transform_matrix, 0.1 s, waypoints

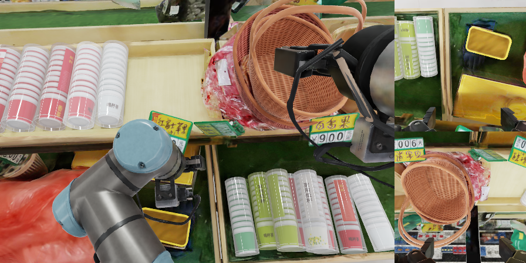R 395 -165 807, 85 0 -53, 0 100 0, 87. L 408 56 451, 36 -10 -93, 0 99 -10, 88. Camera 94 21 1046, 59 -3 -81, -6 -100 0
right matrix: -0.531 -0.003 0.847 0.395 -0.002 1.000 0.002 -0.165 -0.847 0.000 -0.531 0.807; gripper: 0.087
left matrix: -0.934 0.005 0.356 0.408 -0.033 0.995 -0.099 0.056 -0.355 -0.104 -0.929 0.451; gripper: 0.088

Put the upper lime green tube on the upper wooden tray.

right matrix: -0.531 -0.003 0.847 0.395 0.000 1.000 0.003 -0.164 -0.847 0.001 -0.531 0.808; gripper: 0.088
left matrix: -0.932 0.007 0.361 0.430 -0.032 0.994 -0.101 -0.036 -0.360 -0.105 -0.927 0.408
